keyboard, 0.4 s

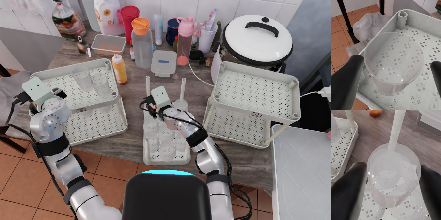R -25 711 447, -37 58 73, 89 -1 46, 49. L -381 579 383, -63 48 61, 69 0 72, 67. Camera 907, 2 86 51, 100 -2 0

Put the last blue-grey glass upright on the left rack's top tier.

R> d2 r35 w3 i3 j10 x13 L> d14 r32 s10 i2 e2 l1 x1
